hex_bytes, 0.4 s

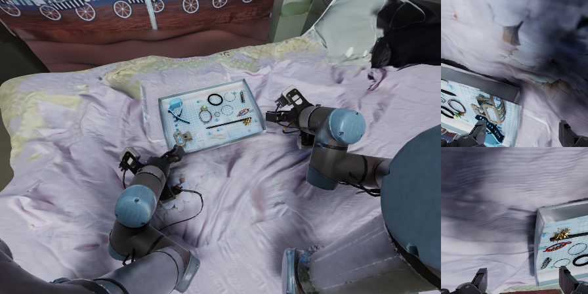R 206 661 430, -25 75 62, -97 -15 -21, 87. L -186 685 287, -4 71 71, -90 28 -33, 88. Camera 785, 0 91 41, 100 0 0

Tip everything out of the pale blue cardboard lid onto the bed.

8C58A88357D17E280E00E800800800800800800000
